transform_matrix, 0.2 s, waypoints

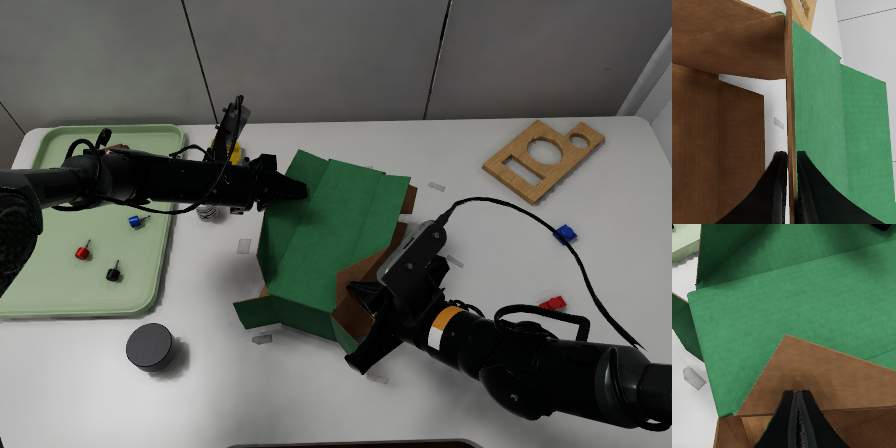R 244 -33 148, 57 63 -53, 74 -67 0, 0. L 408 42 134, 17 -91 -39, -18 -42 89, 3. Camera -1 -2 698, 53 -1 -85, -2 -100 0
right matrix: 0.353 0.744 0.568 0.244 0.399 -0.668 0.628 -0.033 0.846 0.005 -0.533 0.148; gripper: 0.000
left matrix: 0.968 -0.184 0.168 0.408 0.078 -0.417 -0.906 0.042 0.237 0.890 -0.389 0.134; gripper: 0.003

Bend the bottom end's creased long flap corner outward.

right matrix: 0.342 0.742 0.577 0.234 0.370 -0.671 0.643 -0.035 0.864 -0.006 -0.504 0.161; gripper: 0.001
left matrix: 0.969 -0.193 0.151 0.405 0.060 -0.412 -0.909 0.038 0.238 0.891 -0.388 0.134; gripper: 0.000
